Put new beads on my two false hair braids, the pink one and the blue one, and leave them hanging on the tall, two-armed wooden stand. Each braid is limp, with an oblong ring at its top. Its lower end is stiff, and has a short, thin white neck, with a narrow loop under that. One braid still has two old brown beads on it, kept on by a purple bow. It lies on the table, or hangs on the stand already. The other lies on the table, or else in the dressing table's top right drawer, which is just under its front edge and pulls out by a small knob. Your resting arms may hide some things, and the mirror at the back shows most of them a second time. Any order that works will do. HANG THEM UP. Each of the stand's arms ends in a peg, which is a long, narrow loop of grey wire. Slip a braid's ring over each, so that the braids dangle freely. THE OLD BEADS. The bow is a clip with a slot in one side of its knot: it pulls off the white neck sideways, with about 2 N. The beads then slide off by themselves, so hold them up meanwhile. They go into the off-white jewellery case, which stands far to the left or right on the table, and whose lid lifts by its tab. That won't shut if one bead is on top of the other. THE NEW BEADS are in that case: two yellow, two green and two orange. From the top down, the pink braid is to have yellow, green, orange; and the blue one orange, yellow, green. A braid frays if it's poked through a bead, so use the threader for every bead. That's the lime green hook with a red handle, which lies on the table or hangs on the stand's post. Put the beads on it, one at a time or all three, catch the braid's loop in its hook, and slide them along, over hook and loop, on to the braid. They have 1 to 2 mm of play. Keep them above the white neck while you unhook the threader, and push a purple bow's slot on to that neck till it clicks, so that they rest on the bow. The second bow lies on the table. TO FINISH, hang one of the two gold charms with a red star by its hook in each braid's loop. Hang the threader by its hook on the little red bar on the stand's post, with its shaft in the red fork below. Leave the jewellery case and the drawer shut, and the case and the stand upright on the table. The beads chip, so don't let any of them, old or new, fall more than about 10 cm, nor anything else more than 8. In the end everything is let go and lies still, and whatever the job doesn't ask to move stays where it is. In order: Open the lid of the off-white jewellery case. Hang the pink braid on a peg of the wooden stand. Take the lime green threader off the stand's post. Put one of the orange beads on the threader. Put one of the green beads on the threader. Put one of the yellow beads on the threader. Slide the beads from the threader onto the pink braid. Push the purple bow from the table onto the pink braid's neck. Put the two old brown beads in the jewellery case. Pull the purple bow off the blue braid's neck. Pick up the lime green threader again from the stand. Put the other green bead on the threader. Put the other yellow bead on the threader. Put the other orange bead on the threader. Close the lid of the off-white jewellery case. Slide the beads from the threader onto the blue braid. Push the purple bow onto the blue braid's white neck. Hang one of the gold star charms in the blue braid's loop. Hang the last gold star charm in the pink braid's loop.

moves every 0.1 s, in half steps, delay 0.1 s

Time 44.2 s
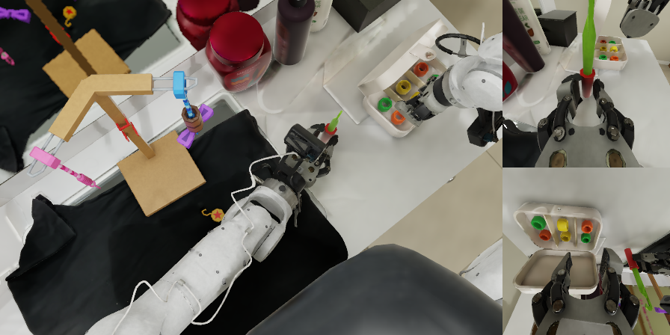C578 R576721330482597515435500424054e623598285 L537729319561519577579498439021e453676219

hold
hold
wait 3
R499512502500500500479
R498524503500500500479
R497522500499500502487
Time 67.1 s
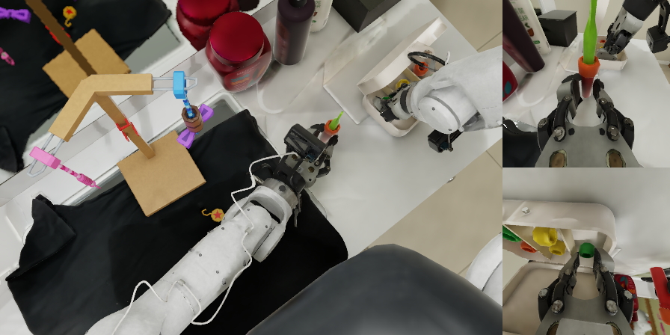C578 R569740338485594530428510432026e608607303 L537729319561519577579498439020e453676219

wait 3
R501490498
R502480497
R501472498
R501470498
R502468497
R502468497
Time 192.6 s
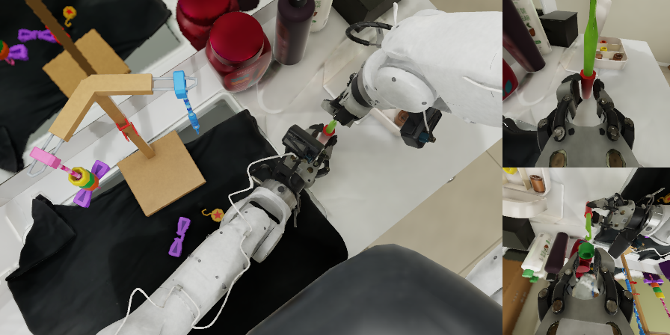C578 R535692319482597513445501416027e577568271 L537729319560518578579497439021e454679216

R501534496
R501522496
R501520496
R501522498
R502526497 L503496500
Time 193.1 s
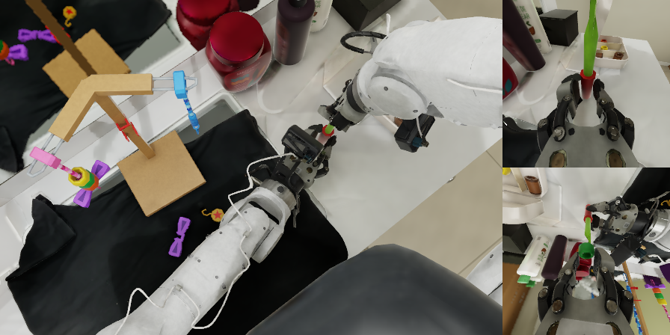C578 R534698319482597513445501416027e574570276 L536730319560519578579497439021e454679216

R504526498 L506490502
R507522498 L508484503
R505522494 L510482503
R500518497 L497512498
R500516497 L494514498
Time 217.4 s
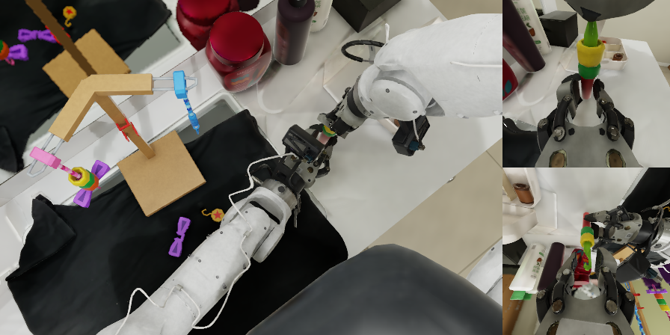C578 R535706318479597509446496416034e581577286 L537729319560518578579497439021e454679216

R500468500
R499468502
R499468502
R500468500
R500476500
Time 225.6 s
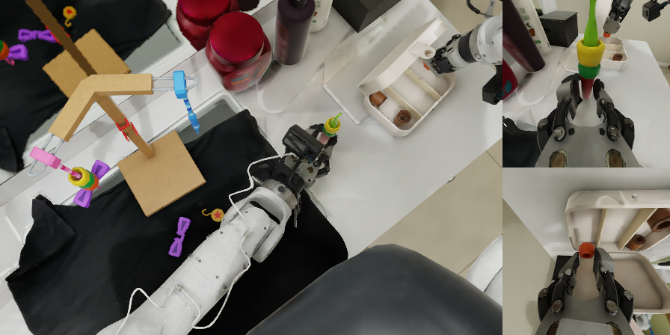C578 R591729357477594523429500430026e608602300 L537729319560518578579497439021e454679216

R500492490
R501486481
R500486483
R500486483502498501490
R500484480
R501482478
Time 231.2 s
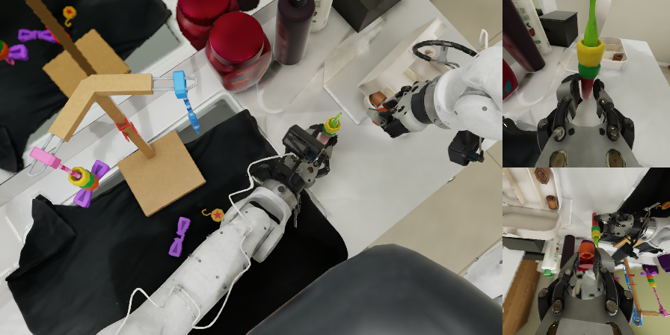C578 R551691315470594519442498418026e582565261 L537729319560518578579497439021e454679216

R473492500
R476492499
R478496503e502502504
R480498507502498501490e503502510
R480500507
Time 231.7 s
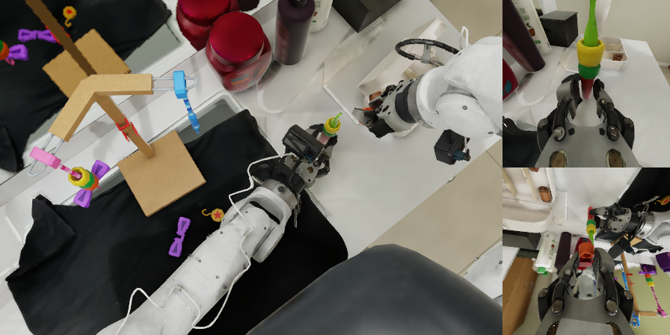C578 R545690315470594519443499418026e580565261 L537729319560518578579497439021e454679216

R482500507
R484500505500498500490
R486500505
R488500506
R489500505
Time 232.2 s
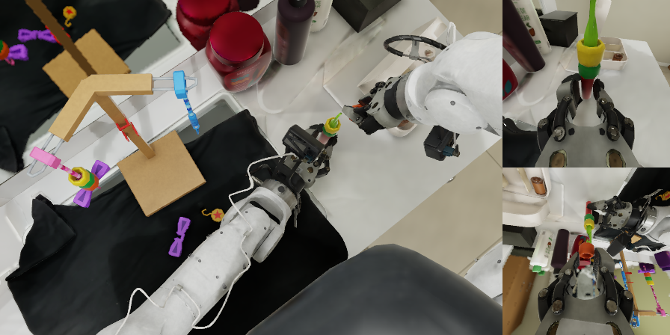C578 R541690316469593519444498417026e579565263 L537729319560518578579497439021e454679216

R489500505
R492500504
R495500504
R495500504
R492500504
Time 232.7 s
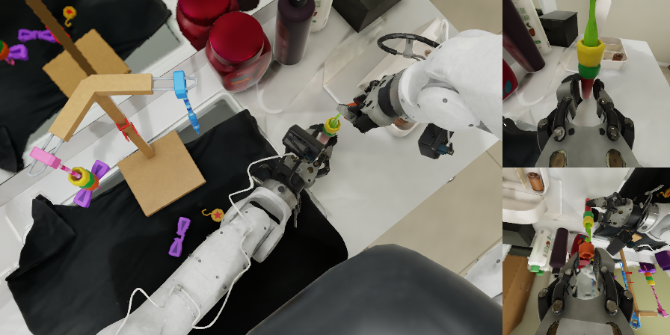C578 R539690317469593518445498417026e579565264 L537729319560518578579497439021e454679216

R492500504
R492500504
R491500506
R491500506501498498490
R492500504
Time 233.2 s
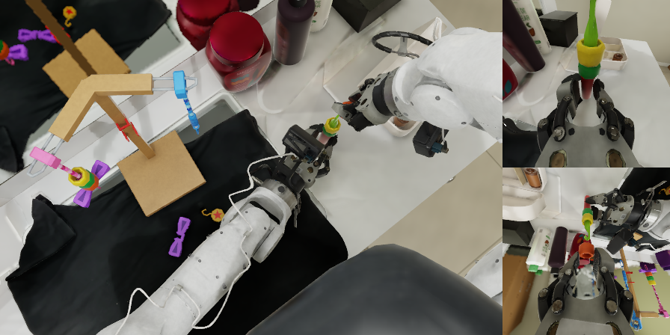C578 R537690317469593518445498417026e578566264 L537729319560518578579497439021e454679216

R492500504
R495500504
R498500503
hold
hold
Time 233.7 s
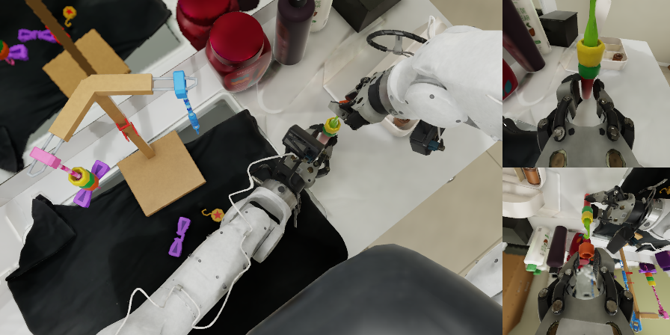C578 R536690318470593519445499416026e576566265 L537729319560518578579497439021e454679216

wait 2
R497510500497500498490
R496520502494500495490
R496526502495498496490
R497524500
R498522499497500498490
R497520500
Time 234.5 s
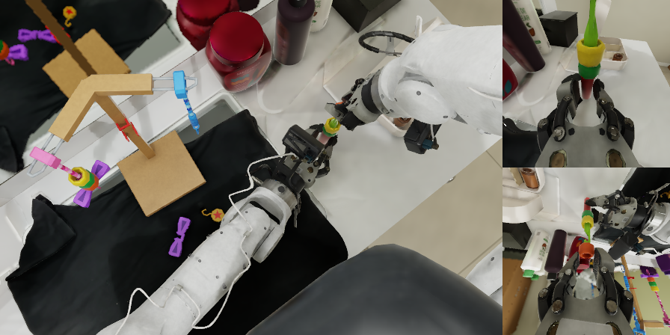C578 R536695319472595516446498416026e573568270 L537729319560518578579497439021e454679216

R497516500
R497514498
R498514499
R498514499
R498514499
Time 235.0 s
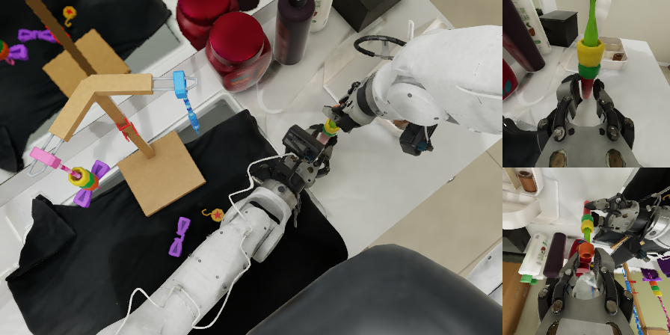C578 R535698319473595515445498416026e571569274 L537729319560518578579497439021e454679216

R498512499
R498510499
R498510499
R498508499
R498508499
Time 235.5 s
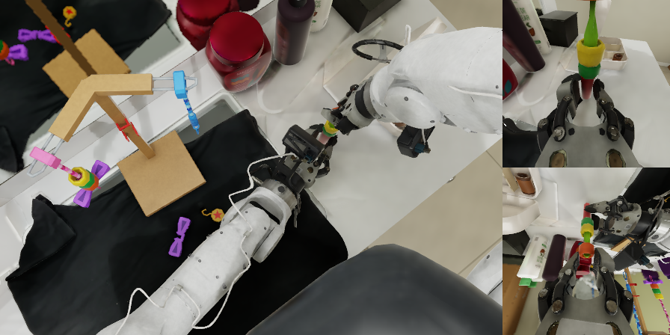C578 R535701319473595515445498416026e570571276 L537729319560518578579497439021e454679216

R498506499
R498506499
R500508500
R500510500
R500510500
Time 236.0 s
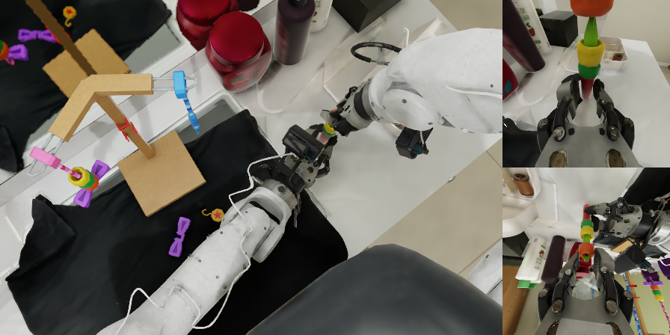C578 R535703319473595515445498416026e570571278 L537729319560518578579497439021e454679216

R498508499
R498508499
R498508499
R500504500
hold
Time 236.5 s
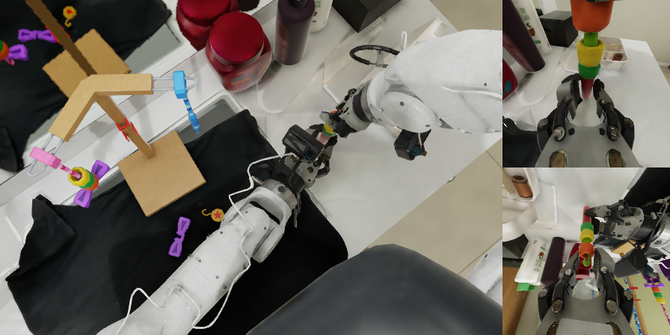C578 R535705318473595515445498416026e569572279 L537729319560518578579497439021e454679216

hold
hold
R498500499500500500514
R499500502500500500508
R500500500500500500506
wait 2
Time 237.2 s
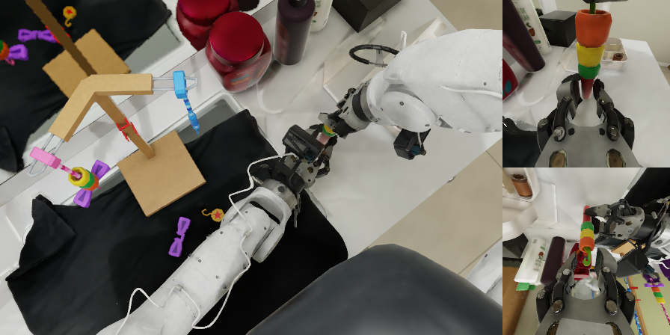C578 R535705319473595515445498416034e569572279 L537729319560518578579497439021e454679216

hold
R501490498
R501478498
R502468501502500501516
R500466503502500501516
R503468502500500500510
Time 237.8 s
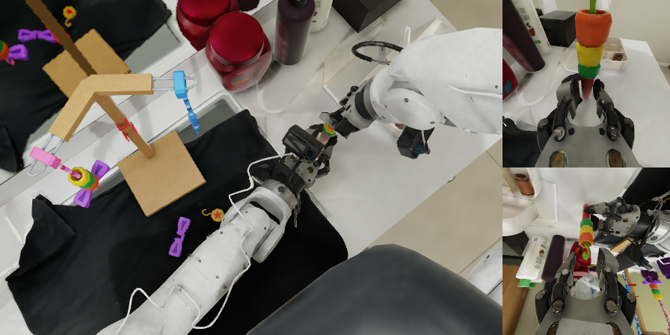C578 R535701318473595515446497416044e571570276 L537729319560518578579497439021e454679216

R502468504
R502468504
R499468504
R499468504
R500480503
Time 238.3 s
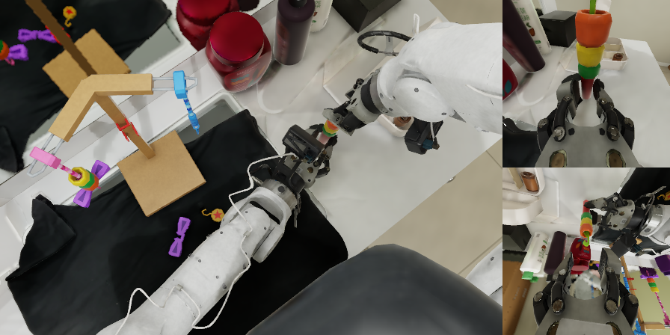C578 R536694318473595514446497416049e574568270 L537729319560518578579497439021e454679216

R499490504
R499496502
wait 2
R498496503e501500498
R497496508500506503500e503500500
R495492514502512507500e504500501
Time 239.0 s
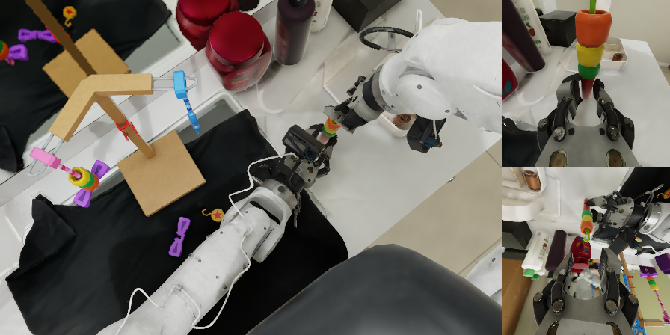C578 R536692318473595515445497417049e575567268 L537729319560518578579497439021e454679216

R496490522503518510500e507500500
R497488528502522511500e510500503
R497486535502528514500e512502504
R497480545503534517500e515502503
R502478548501538518500e516502505
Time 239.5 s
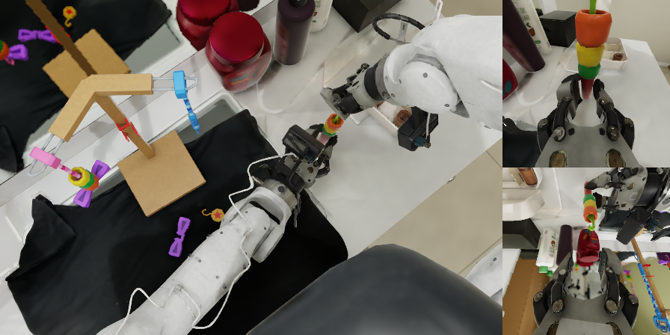C578 R534689325467592522430492429049e576567268 L537729319560518578579497439021e454679216

R505476554503542520500e519502504
R513476557502546521500e519502504
R519476559501548523500e521502505
R528476563501552523500e524504505
R535476563499556522500e524504505
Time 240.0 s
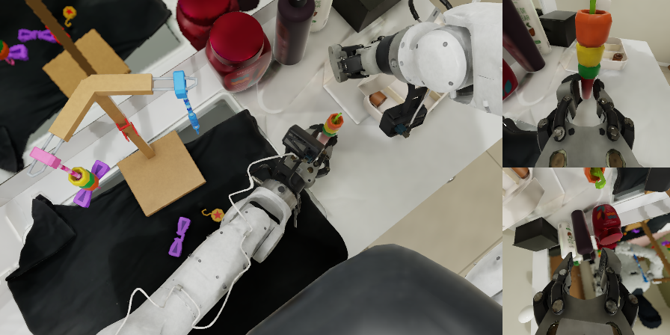C578 R537683339462585537410476463049e581567269 L537729319560518578579497439021e454679216

R544478562498558523500e525504503
R551480560497560525500e525504503
R560484554495562524500e526506505
R564488547492562524500e526506505
R569494541491562526500e526506505
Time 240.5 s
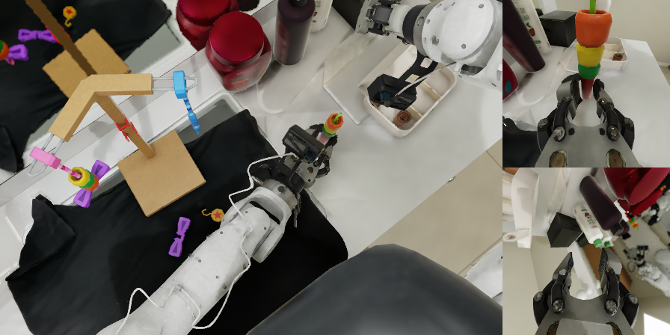C578 R549678353470579554411456515049e587568270 L537729319560518578579497439021e454679216

R575500533489564525500e526508505
R575506523487564525500e529508504
R571510515485562527500e529508504
R570514507483560527500e526508505
R566518499481558526500e526508505
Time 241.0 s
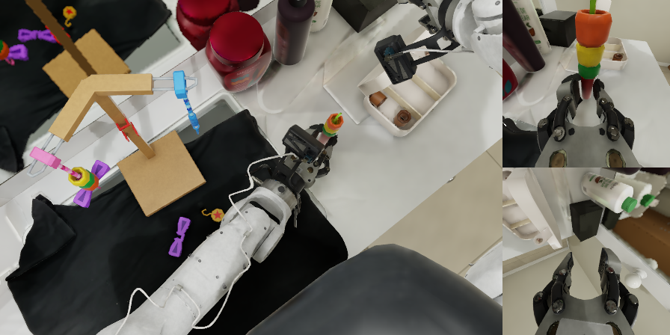C578 R568679359484580557448444564049e594570271 L537729319560518578579497439021e454679216

R559520494481558526500e526510505
R549524487480556527500e526510505
R543526482480552527500e525510503
R535526479479550529500e523510502
R527524477479548529500e522510504
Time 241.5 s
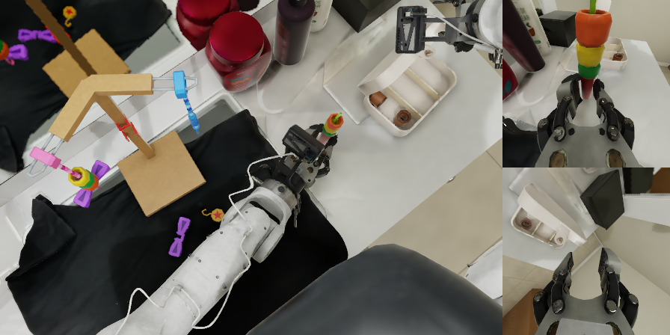C578 R581685356490587548501452588049e600573272 L537729319560518578579497439021e454679216

R519520477480544527500e522510504
R514520478481540529500e520510503
R507518480483538527500e520510503
R503516482484536525500e518510503
R497512483484530525500e516510502
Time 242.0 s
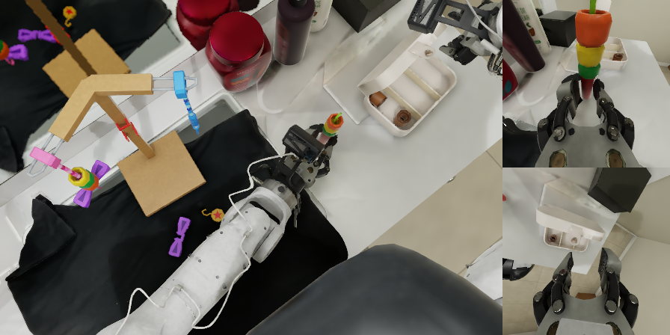C578 R584690350483591537545474585049e605575273 L537729319560518578579497439021e454679216

R498508486485526524500e516508502
R497506490487524521500e513508502
R496506492490522517500e512506501
R495504494491518516500e510506503
R495502494493512512500e509506502
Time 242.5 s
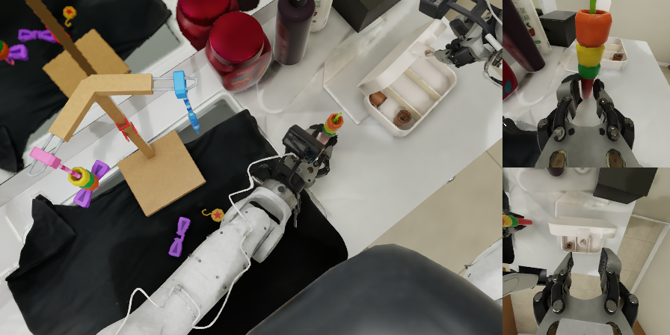C578 R582692346473591531568496573049e608577273 L537729319560518578579497439021e454679216

R497502498494508508500e506504502
R498502499496506505500e503502502
Re502502501
hold
hold
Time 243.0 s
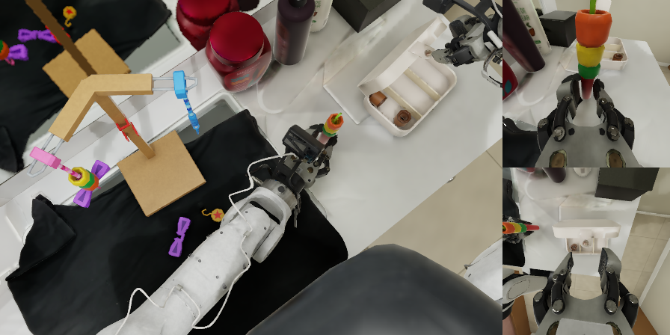C578 R582692346471591530571500570049e609577274 L537729319560518578579497439021e454679216

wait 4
R496510502
R492518504
R490522503
R495514504
R496514505
R495514506
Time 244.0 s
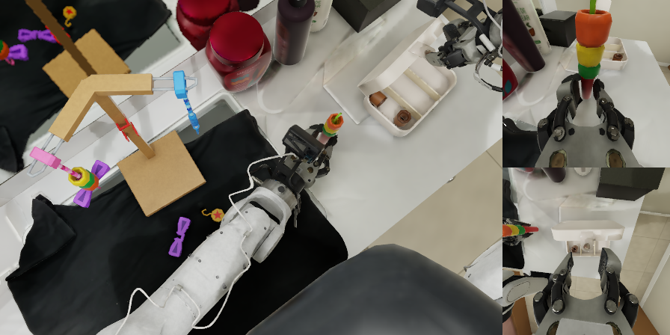C578 R580696347470591530572500570049e609579276 L537729319560518578579497439021e454679216

R495516504
R496514505
R496512505
R496510505
R496510505
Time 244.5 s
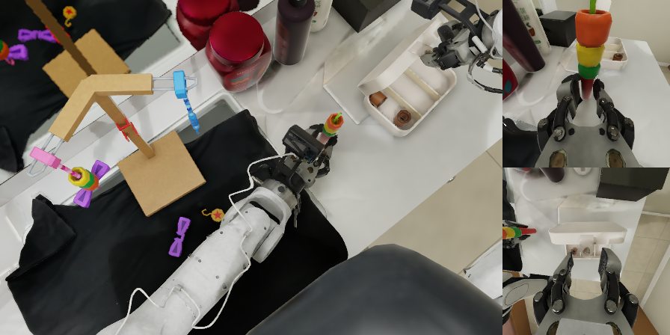C578 R579699348470591530572500570049e610581279 L537729319560518578579497439021e454679216

R496510505
R496508505
R498506503
R498508503
R498508503
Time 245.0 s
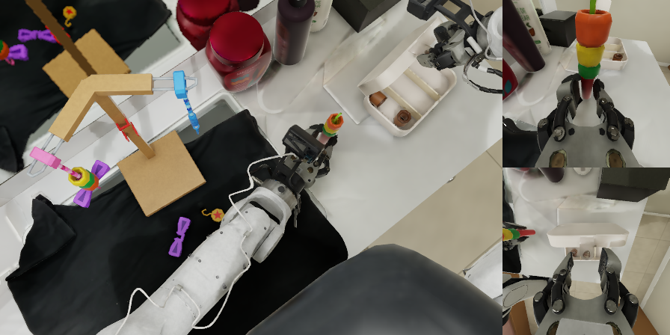C578 R579701348470591530572500570049e610582281 L537729319560518578579497439021e454679216

R498508503
R498508503
R498508503
R498508503
R496508505
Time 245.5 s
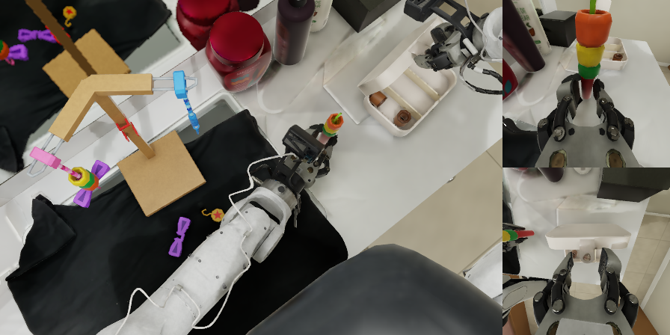C578 R578703349470591530572500570049e610584282 L537729319560518578579497439021e454679216

R496508505
R498504503500500500494
R500502503500500500494
R502500501500500500488
R502500501500498500488
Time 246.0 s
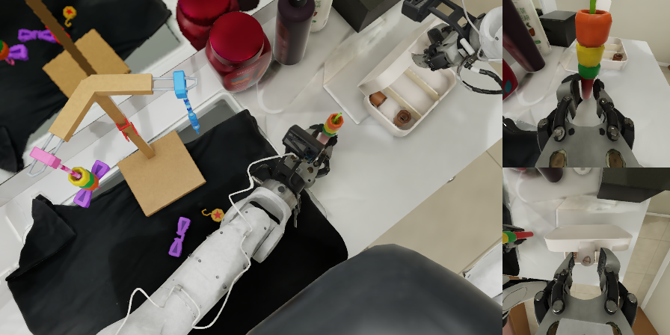C578 R578704349470591530572500570043e610585283 L537729319560518578579497439021e454679216

R500500500500498500488
R502500501501500498488
R500500500500500500488
R500500500500500500492
R500500500500500500494
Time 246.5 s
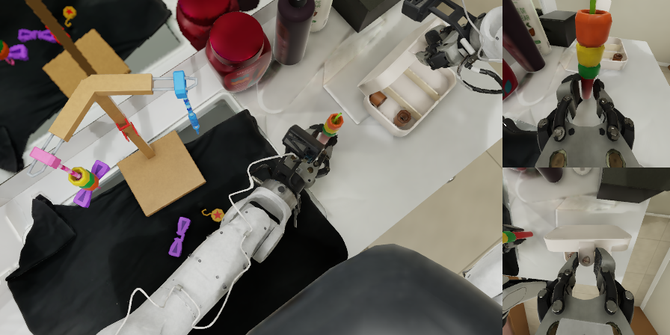C578 R578704350470591530572500570029e610585283 L537729319560518578579497439021e454679216

R500500500500500500494
R500500500500500500504
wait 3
R507504490503500502500
R515508483505500506500
R515508483
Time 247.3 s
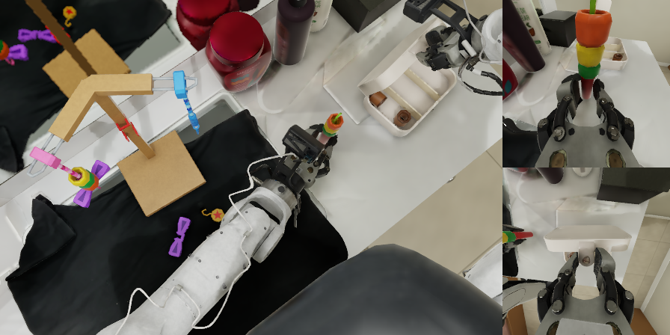C578 R578705349469589532571500570029e611585283 L537729319560518578579497439021e454679216

R515510483504500505500
R517512483508500506500
R521514478507502508500
R521516478507502508500
R516512482504500505500
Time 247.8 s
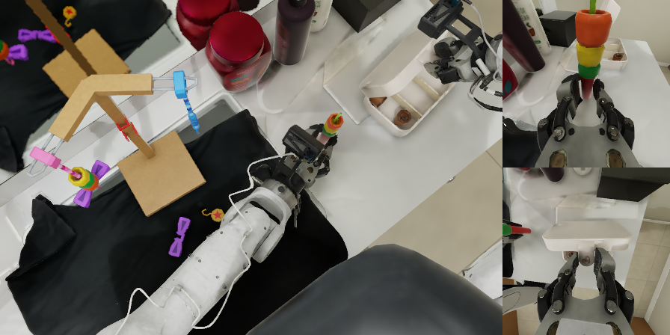C578 R583707345463585538571500570029e615586280 L537729319560518578579497439021e454679216

R516514482504500505500
R515516483507500508500
R517518480507502508500
R517518480507502508500
R513516485505500506500
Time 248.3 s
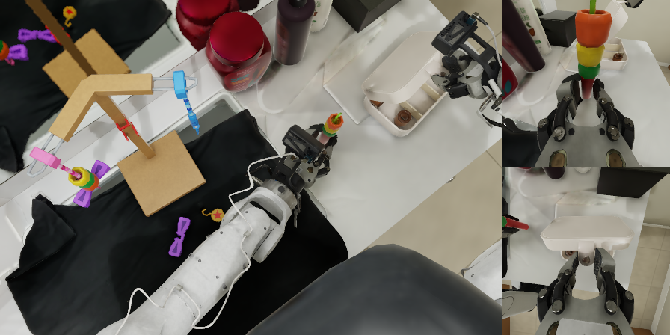C578 R586710341458581542571500570029e618588280 L537729319560518578579497439021e454679216

R512518487505500506500
R512520487507500508500
R513522485507502508500
R513522485507502508500
R511518488505500506500
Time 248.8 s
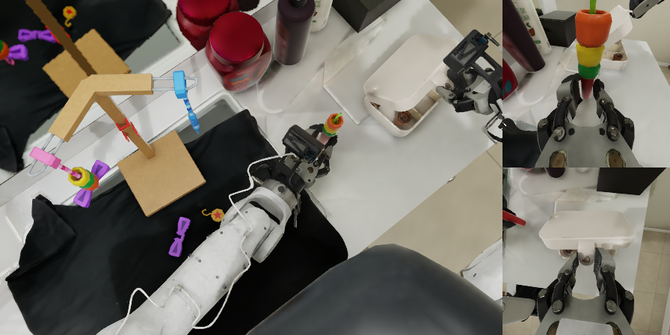C578 R590715338454575547571500570029e622592281 L537729319560518578579497439021e454679216

R510520490505500506500
R510522490508500506500
R510526490508500506500
R510526490507500508500
R509520492505500506500
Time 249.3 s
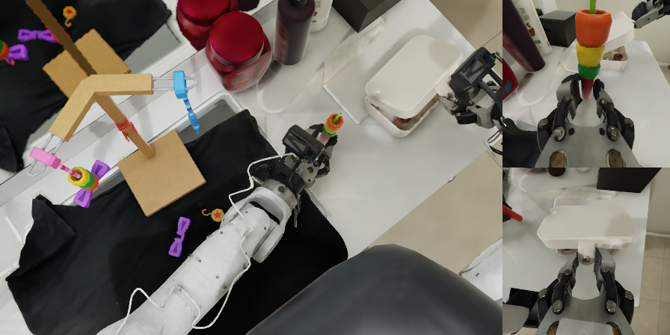C578 R592720335449569551571500570029e625599283 L537729319560518578579497439021e454679216

R508522493505500506500
R508526493507500508500
R508528493507502508500
R508526493506502505500
R506524495506500505500
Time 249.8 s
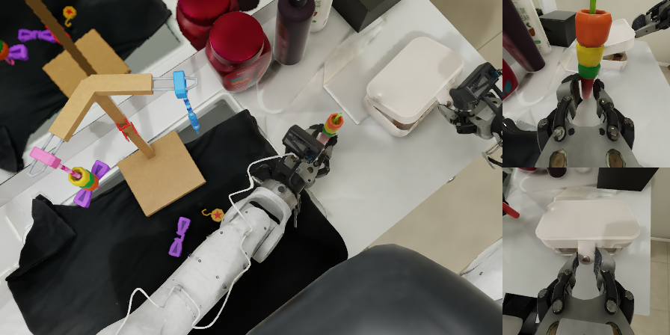C578 R594726333445562556572500570029e629608285 L537729319560518578579497439021e454679216

R505522496506500505500
R505522496505500504500
R504518498505500504500
R504516498
R503516500503500502500
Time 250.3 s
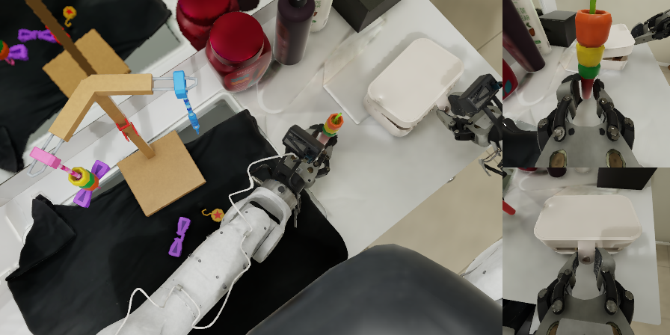C578 R595730332443557558571500570029e631615286 L537729319560518578579497439021e454679216

R503514500503500502500
R503514500503500502500
R501512498503500502500
R501510498
R503510500503500502500
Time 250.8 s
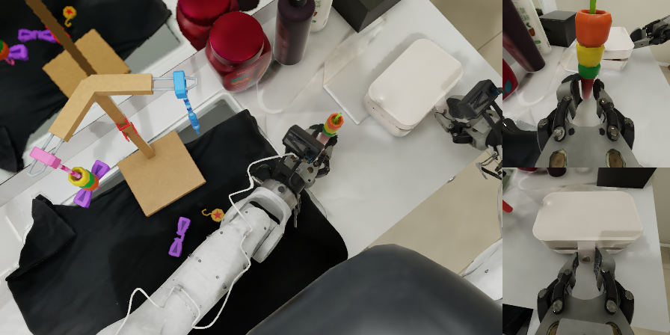C578 R595733332441554560572500570029e632619287 L537729319560518578579497439021e454679216

R503508500
R501508498
R501508498502500501500
R503510500
R503512500502500501500
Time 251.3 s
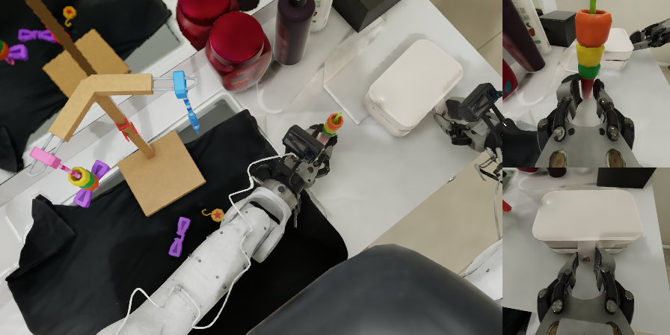C578 R595735332440552561572501570029e633622287 L537729319560518578579497439021e454679216

R501510498503500502500
R501510498
R501510498
R503510500502500501500
R503506500
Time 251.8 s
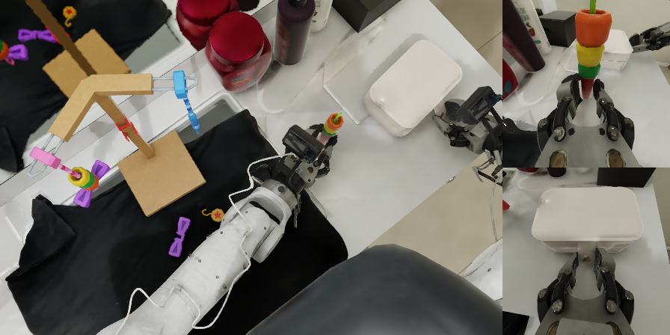C578 R595737332439550562572501570029e633625288 L537729319560518578579497439021e454679216

R501504498
hold
hold
hold
R501502498500500500516
R501502498500500500516
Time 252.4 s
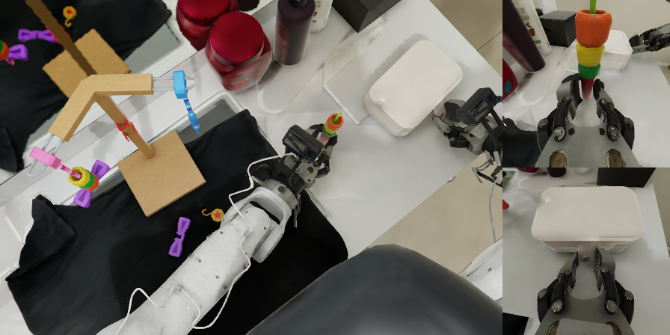C578 R595737332439549562572501570031e633626288 L537729319560518578579497439021e454679216

R500500500500500500511
hold
hold
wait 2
R505490496
R509480492
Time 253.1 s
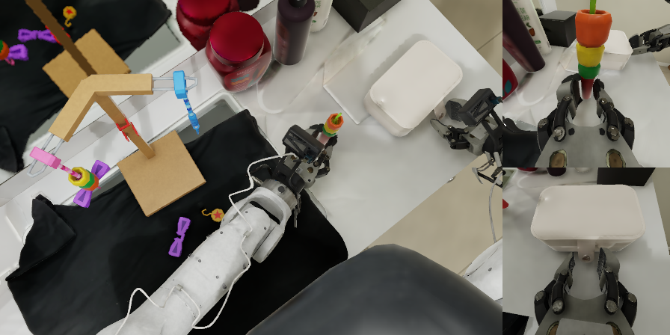C578 R595737332439549562572501570043e633626288 L537729319560518578579497439021e454679216

R511480488
R509480487
R511478485
R512476484
R513478485
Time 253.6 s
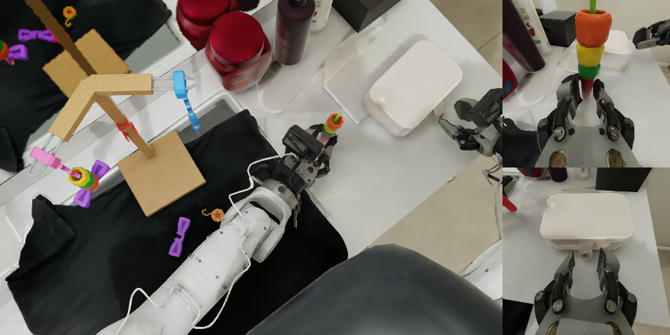C578 R598732329439549562572500570043e632621287 L537729319560518578579497439021e454679216

R512478487
R511476485
R509482487
R509482487
R511480485
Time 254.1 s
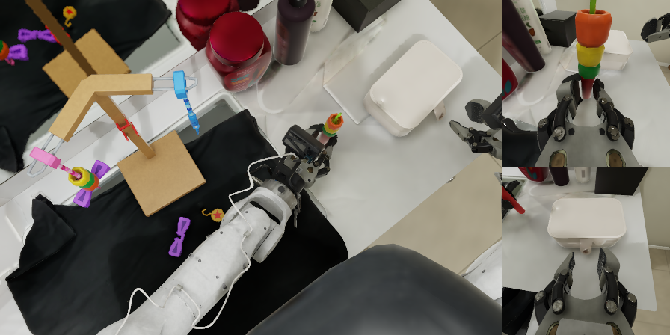C578 R601726327439549562572500570043e631616287 L537729319560518578579497439021e454679216

R509480487
R506490492
R502498497
hold
hold
